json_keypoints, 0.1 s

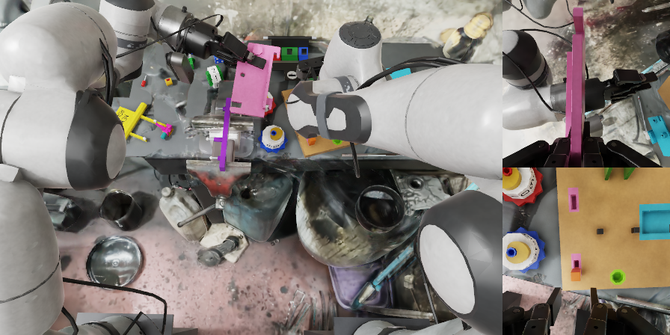R 534 -178 124, 8 0 -100, 24 -97 2, 36. L 586 -15 296, -37 -92 -12, 30 0 -95, 9. Camera 72 -2 922, 39 0 -92, 2 -100 1
{"right": {"points": [524.7, -177.6, 243.5, 527.2, -150.8, 123.3, 540.6, -205.0, 124.4]}, "left": {"points": [630.2, 95.4, 310.3, 590.3, -15.2, 282.5, 581.7, -15.3, 310.3]}}

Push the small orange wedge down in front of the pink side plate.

{"right": {"points": [533.2, -171.8, 225.7, 528.8, -145.9, 105.3, 544.1, -199.9, 106.2]}, "left": {"points": [630.3, 95.4, 310.3, 589.2, -15.3, 286.7, 583.2, -15.3, 305.8]}}
